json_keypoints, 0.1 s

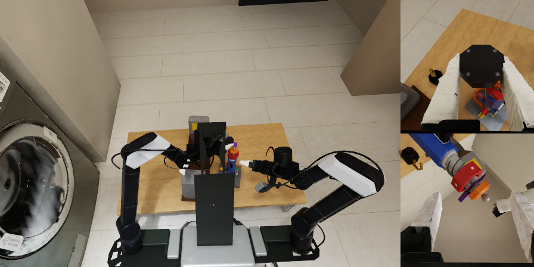R 241 -150 556, 50 68 -54, -24 71 67, 67. L 332 -74 593, 50 -80 -34, -86 -50 -8, 40. Camera -189 39 1439, 56 1 -83, -3 -100 -3
{"right": {"points": [180.3, -231.6, 620.3, 250.9, -181.3, 526.6, 230.3, -119.5, 585.0]}, "left": {"points": [271.9, 21.5, 633.8, 306.0, -89.4, 590.9, 357.4, -59.4, 595.9]}}

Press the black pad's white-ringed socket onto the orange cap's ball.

{"right": {"points": [180.3, -231.6, 620.3, 251.0, -181.6, 526.2, 230.2, -119.1, 585.4]}, "left": {"points": [256.2, 4.0, 629.7, 303.9, -101.8, 597.8, 321.4, -92.1, 598.0]}}
